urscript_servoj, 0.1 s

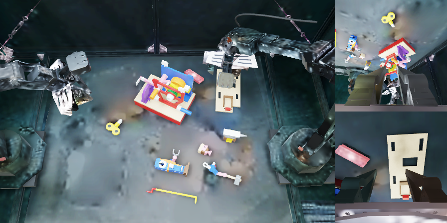R joints -51 10 21 0 57 -130, 290 -227 70, 2 2 -100, -17 -99 -2, 55. L joints 20 -34 40 0 45 0, 108 188 235, 20 -58 -79, 94 35 -1, 18. Camera -313 -21 961, 45 -1 -89, -1 -100 1
servoj([-0.8837, 0.1827, 0.3603, 0.0072, 0.9968, -2.2683]) # right
rq_move(2) # right
servoj([0.3525, -0.5906, 0.6999, -0.0018, 0.7923, -0.0074]) # left
rq_move(172) # left

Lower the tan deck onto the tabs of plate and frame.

servoj([-0.8950, 0.2038, 0.3859, 0.0050, 0.9741, -2.3065]) # right
rq_move(1) # right
rq_move(175) # left
